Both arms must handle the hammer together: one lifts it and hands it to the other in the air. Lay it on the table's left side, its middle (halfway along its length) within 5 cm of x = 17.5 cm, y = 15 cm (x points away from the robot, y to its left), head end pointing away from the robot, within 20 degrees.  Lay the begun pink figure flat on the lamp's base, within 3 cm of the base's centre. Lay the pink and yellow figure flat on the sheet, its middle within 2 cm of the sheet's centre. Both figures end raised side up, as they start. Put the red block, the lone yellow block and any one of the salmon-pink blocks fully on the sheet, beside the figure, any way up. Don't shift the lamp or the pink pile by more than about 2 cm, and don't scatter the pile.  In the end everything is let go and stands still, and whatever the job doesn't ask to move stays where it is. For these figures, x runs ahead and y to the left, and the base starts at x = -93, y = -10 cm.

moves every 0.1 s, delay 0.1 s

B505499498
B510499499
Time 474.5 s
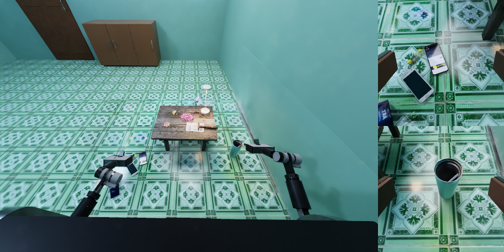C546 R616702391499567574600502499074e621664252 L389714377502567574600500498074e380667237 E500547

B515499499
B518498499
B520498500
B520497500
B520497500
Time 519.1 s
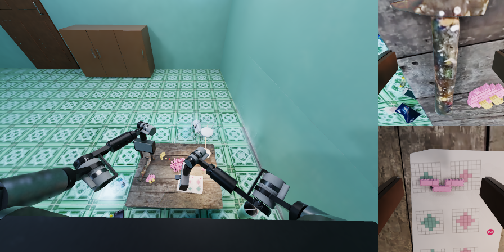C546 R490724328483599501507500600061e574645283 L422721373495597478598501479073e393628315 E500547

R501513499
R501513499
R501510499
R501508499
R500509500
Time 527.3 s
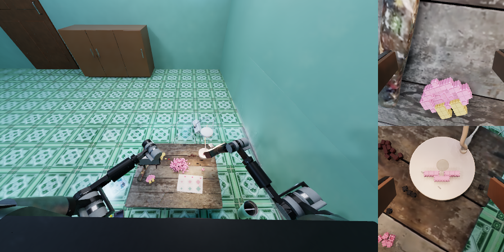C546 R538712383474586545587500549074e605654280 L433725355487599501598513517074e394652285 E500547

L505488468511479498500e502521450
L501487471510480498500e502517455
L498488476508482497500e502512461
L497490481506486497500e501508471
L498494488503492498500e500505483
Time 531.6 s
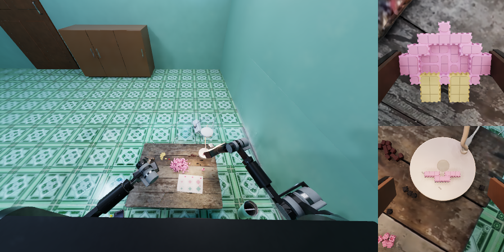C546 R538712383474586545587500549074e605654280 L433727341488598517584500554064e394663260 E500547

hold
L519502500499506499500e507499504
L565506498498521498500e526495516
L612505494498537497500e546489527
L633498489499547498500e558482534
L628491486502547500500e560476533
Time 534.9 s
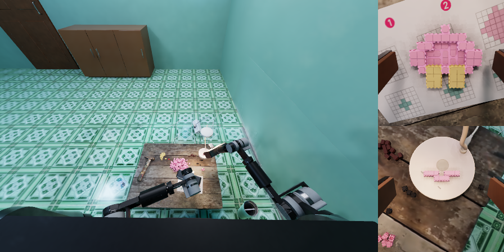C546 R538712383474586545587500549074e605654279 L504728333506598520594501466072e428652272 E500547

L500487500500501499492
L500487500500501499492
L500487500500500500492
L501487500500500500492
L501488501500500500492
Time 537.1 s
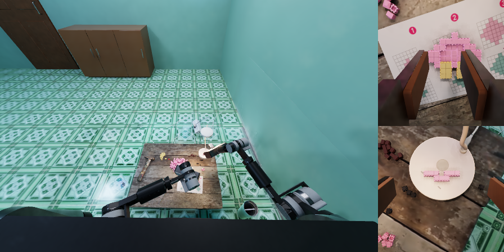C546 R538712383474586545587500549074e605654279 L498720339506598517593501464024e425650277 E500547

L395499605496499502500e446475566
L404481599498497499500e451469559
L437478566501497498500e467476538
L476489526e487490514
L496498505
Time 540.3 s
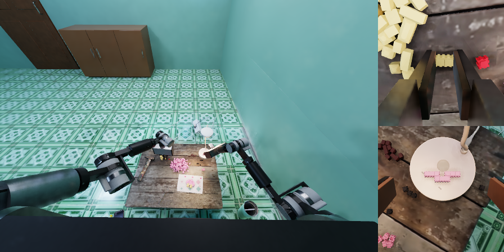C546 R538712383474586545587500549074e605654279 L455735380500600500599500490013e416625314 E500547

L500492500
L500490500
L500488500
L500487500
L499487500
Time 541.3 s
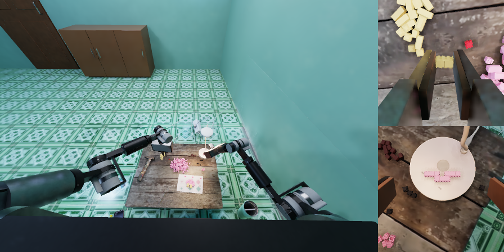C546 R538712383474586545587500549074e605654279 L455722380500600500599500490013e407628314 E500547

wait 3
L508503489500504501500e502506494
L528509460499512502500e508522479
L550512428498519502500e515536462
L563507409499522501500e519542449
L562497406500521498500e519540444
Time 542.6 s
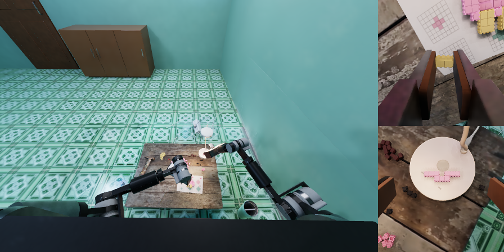C546 R538712383474586545587500549074e605654279 L488721330500600500587500450013e417650284 E500547

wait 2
L500506500
L500512500
L500514500
L500514499e508503490
L500513499e509504488
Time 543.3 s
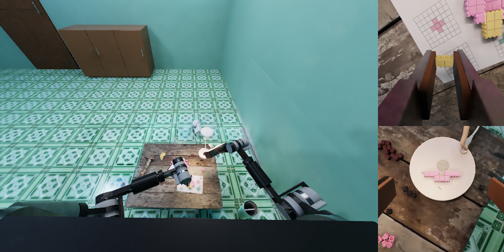C546 R538712383474586545587500549074e605654279 L488726330500600501587500450013e418650283 E500547

L501512498
L500511499
L500511500
L500508500
L499505500
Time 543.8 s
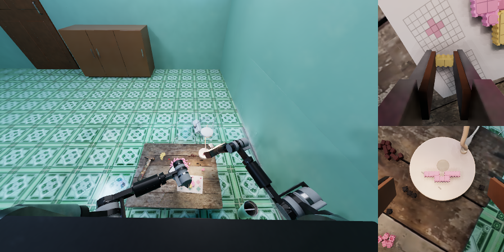C546 R538712383474586545587500549074e605654279 L488733330500600500587500450013e420651280 E500547

L500505500
L500503500500501500514e505501495
L500501500500501500512e505501495
hold
hold
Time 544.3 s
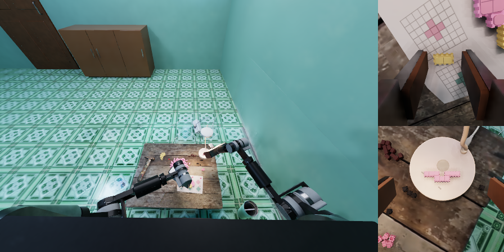C546 R538712383474586545587500549074e605654279 L488734330500600500586500450025e421652279 E500547

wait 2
L500494500
L500488500
L500489500
L500489500500500500495
L500487500500500500495
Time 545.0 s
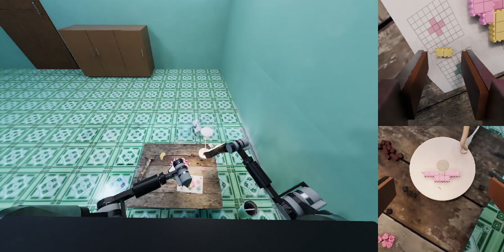C546 R538712383474586545587500549074e605654279 L488730330500600500586500449024e420652279 E500547

L500489500500499500494
L500495500500499500495
hold
hold
hold
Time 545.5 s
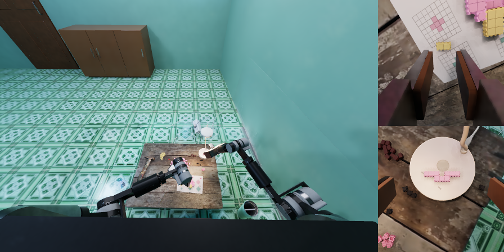C546 R538712383474586545587500549074e605654279 L488726329500600500587500450017e420651281 E500547

L493500516501495500500e498497508
L474497554504481501500e491488526
L453490592507467501500e485478544
L443481607509461499500e482471550
L447475596509464498500e483471544
L465479562506477498500e489479529
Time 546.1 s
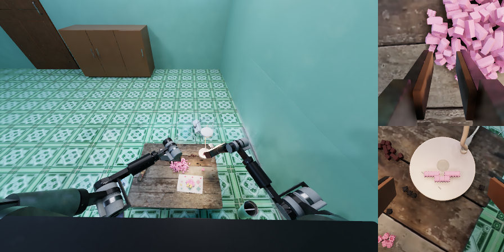C546 R538712383474586545587500549074e605654279 L468721369498599511600502500017e414643296 E500547

L486491523502492499500e495492511
L497498504
hold
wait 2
L500507500
L500513500500499500500
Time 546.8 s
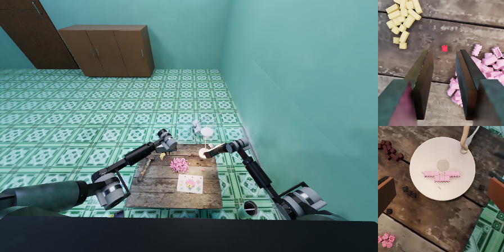C546 R538712383474586545587500549074e605654279 L462718380498599514599500514017e412638303 E500547

L500513499
L500513499e495497505
L500511500500499500500e494496507
L498510501
L499512500500499500500
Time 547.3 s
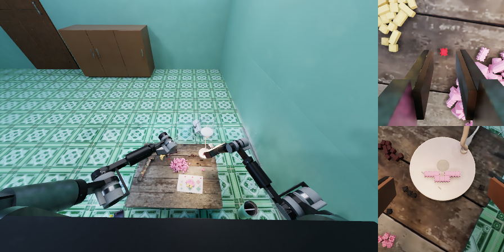C546 R538712383474586545587500549074e605654279 L462724380498599514599500515017e411637304 E500547

L500514500
L500514500500498500500
L499510499e498496506
L500509499e497495506
L499510501
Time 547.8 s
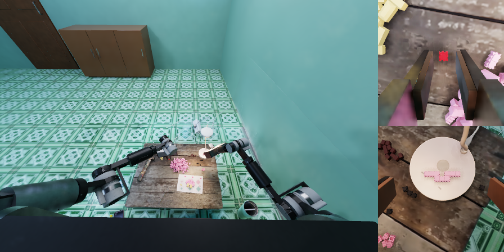C546 R538712383474586545587500549074e605654279 L462731380498599514598500517017e412635305 E500547

L500509500
L500507500
L500503500500500500495
L500500500500500500495
L500500500500500500494
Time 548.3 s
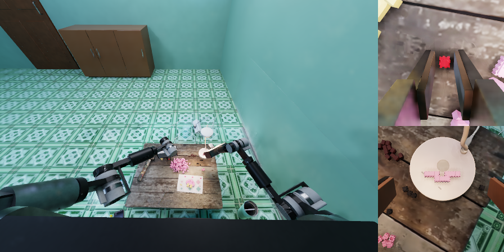C546 R538712383474586545587500549074e605654279 L462734380497599514598500517014e414634306 E500547

L500501500500500500494
L500501500500500500495
L500500500500500500495
L500500500500500500495
L500500500500500500495
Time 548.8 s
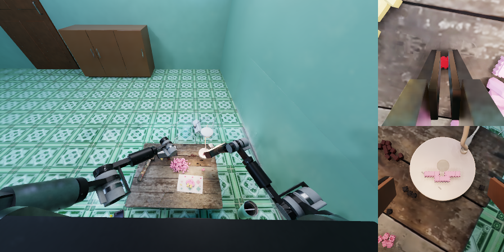C546 R538712383474586545587500549074e605654279 L462735380497599514598500518005e414634306 E500547

L500500500500500500495
L500496500500500500506
L500492501
L500490500
L500487500
L500487500
L500487500
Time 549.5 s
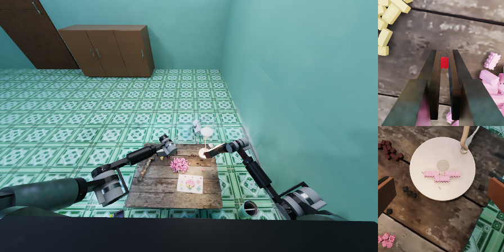C546 R538712383474586545587500549074e605654279 L462729380497599514598500517006e411635306 E500547

L500491500
L500491500
L500488500
L500487500
L500487500
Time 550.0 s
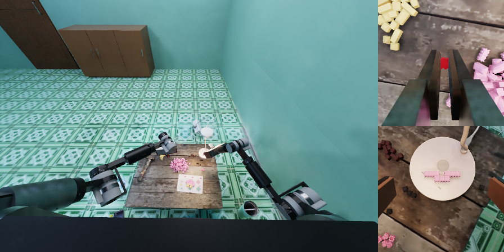C546 R538712383474586545587500549074e605654279 L462723380497599514598500517006e409636306 E500547

L500491500
L500497500
hold
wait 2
L518505476500501501500e507510488
L556512422499501502500e523529460
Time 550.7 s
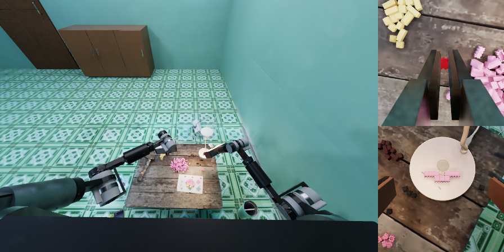C546 R538712383474586545587500549074e605654279 L463720378497599514598501517006e409637304 E500547

L581508386499501500500e534539439
L566499407500500497500e527528448
L527498460e511511477
L505500493
hold
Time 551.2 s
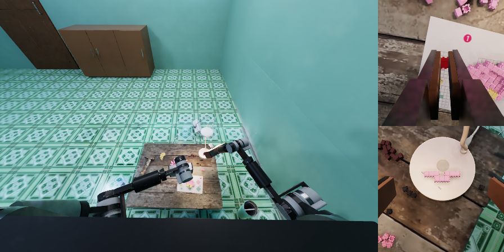C546 R538712383474586545587500549074e605654279 L489721341498599514598500517006e419649285 E500547

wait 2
L500506500
L500512500
L499514500
L499514500e508503490
L500513499e509503488
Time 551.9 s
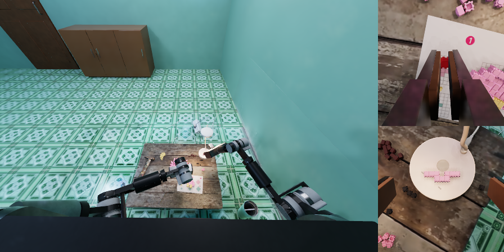C546 R538712383474586545587500549074e605654279 L489726341498599514598500517006e420649284 E500547

L501511498
L500511500
L500512500
L500509499
L500506499
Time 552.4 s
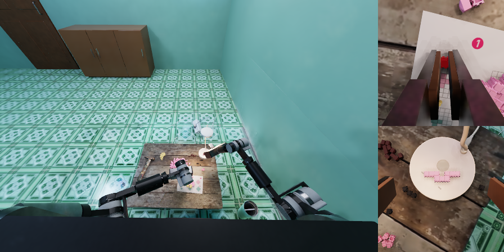C546 R538712383474586545587500549074e605654279 L489733341498599514598500517006e422650282 E500547

L500504500500500500515e504501495
L500501500500500500515e504501495
L500500499500500500505
hold
hold
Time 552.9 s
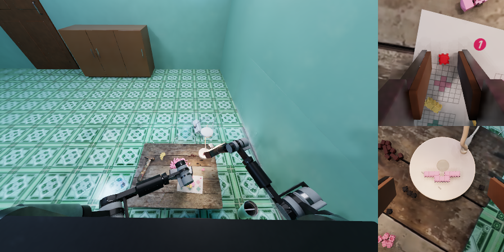C546 R538712383474586545587500549074e605654279 L489734341498599514598500517020e423650280 E500547

hold
L500494500
L500488500
L501489500
L500489500500500500527
L500488500500500500527
L501487500500500500506
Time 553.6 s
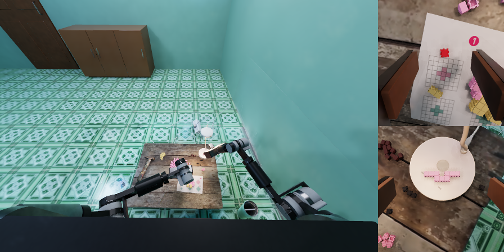C546 R538712383474586545587500549074e605654279 L489728341497599514598500517044e423650280 E500547

L500486500
L500486501
L500488501
L501488500500500500527
L501487500500500500527
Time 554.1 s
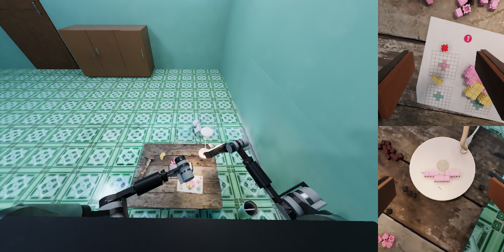C546 R538712383474586545587500549074e605654279 L489721341497599513598500518057e423650281 E500547

L500487501500500500507
L500487501
L501486500
L501488500
L501494501
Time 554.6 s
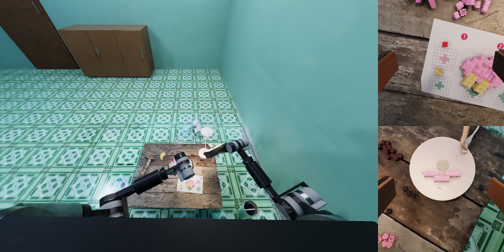C546 R538712383474586545587500549074e605654279 L489714341497599513598501518073e423649282 E500547

hold
hold
hold
hold
hold
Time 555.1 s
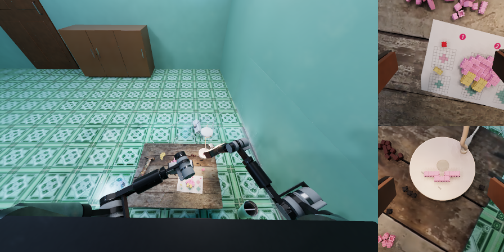C546 R538712383474586545587500549074e605654279 L489713341497599513598501518073e423649282 E500547

hold
hold
hold
hold
hold
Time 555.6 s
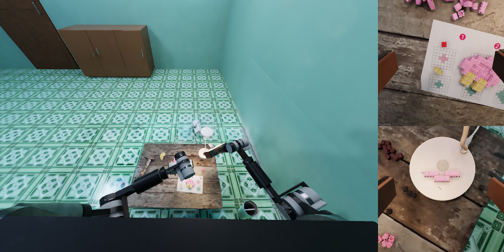C546 R538712383474586545587500549074e605654279 L489713341497599513598501518073e423649282 E500547

hold
hold
hold
hold
hold
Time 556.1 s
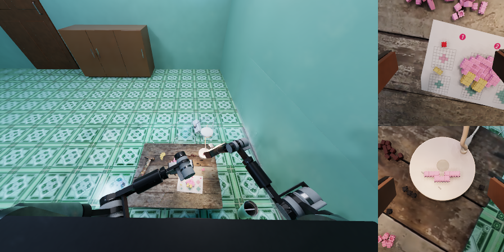C546 R538712383474586545587500549074e605654279 L489713341497599513598501518073e423649282 E500547

done
